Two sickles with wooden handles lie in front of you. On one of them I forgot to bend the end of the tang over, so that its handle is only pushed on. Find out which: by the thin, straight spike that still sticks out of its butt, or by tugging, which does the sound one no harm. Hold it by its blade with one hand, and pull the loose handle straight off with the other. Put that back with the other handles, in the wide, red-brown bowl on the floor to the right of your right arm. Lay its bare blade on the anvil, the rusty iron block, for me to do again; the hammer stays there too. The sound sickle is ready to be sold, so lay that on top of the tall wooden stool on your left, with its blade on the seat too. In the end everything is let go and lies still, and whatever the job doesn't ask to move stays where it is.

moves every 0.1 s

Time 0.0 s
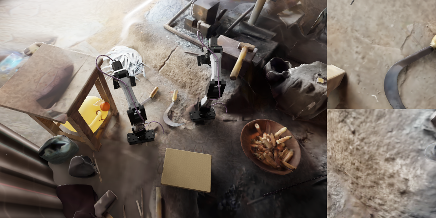C559 R577750498492587548598499519090 L438752446493589545598498519090

R497500501500498500474 L500500502501499500460
R494500503500495499474 L500501504502497499460
R486500506500488498485 L499501508505494499474
R477500509499482496500 L499501513508490498495
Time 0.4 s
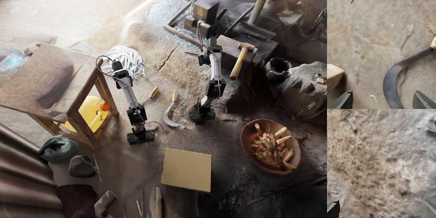C559 R576751498491588547597498523064 L438754447493589545598497522047

R470499511500476496500 L499499517512488498500
R467497512501474495500 L500495520515487497500
R466497509501473496500 L499493522517486497500
R464497509501472496500 L499491523518485496500
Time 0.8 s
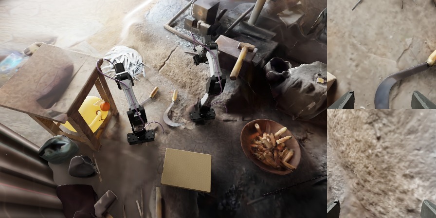C559 R566752502484589543588494547063 L438756451490585551594491533046

R464499507501471496500 L500491524518485495500
R463500506500471496500 L500489523519485495500
R463502504500471496500 L501488523519485494500
R462502503500471496500 L501488522520486494500
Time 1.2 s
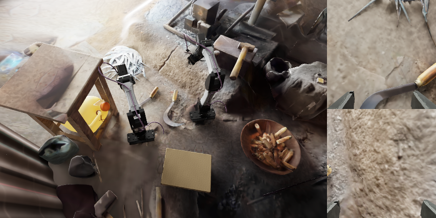C559 R555753505477590537572490569063 L439757456487579560588481543046

R462504501500471496500 L501486521520486493500
R462504500500471496500 L501486521520486492500
R462505499500471496500 L502484521521487491500
R462506497499471496500 L503484520521487491500
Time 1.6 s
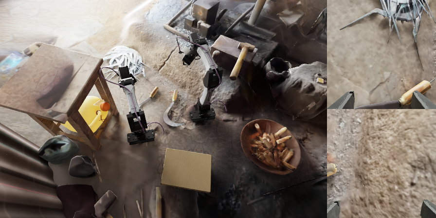C559 R544755507472591531549486586063 L440757460485571569580468550046

R462508496499471497500 L503484518521488491500
R462509494498471497500 L504482518521488490500
R462511493498471497500 L504481517522488489500
R461511492498471497500 L504480516522489489500
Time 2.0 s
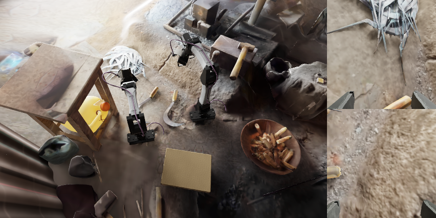C559 R532759507468592522523485596063 L442757463484562577571453553046

R461513490498471497500 L504480515522489488500
R461514489498471497500 L505479514522490488500
R462516488497471498500 L506479513522491487500
R463518487497471498500 L506479512522491486500
